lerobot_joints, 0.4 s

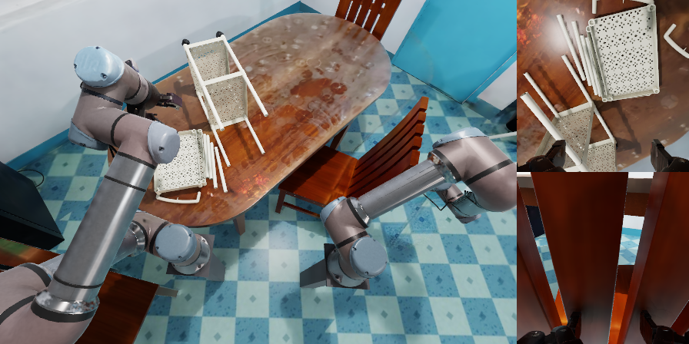R joints 27 -36 97 -102 -49 30, 474 -564 -129, 32 80 -50, 93 -37 0, 64. L joints 73 -126 112 -103 -82 -16, 375 371 429, 49 -1 -87, -3 100 -2, 88. Camera -146 44 1021, 46 2 -89, 7 -100 2
{"right_j1.pos": 26.6, "right_j2.pos": -36.1, "right_j3.pos": 97.4, "right_j4.pos": -102.0, "right_j5.pos": -49.1, "right_j6.pos": 29.8, "right_grip.pos": 73, "left_j1.pos": 73.1, "left_j2.pos": -126.3, "left_j3.pos": 111.5, "left_j4.pos": -103.0, "left_j5.pos": -82.1, "left_j6.pos": -16.3, "left_grip.pos": 100}

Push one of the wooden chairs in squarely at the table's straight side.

{"right_j1.pos": 27.1, "right_j2.pos": -38.1, "right_j3.pos": 102.5, "right_j4.pos": -106.6, "right_j5.pos": -47.4, "right_j6.pos": 31.9, "right_grip.pos": 72, "left_j1.pos": 73.1, "left_j2.pos": -126.3, "left_j3.pos": 111.5, "left_j4.pos": -103.0, "left_j5.pos": -82.1, "left_j6.pos": -16.3, "left_grip.pos": 100}
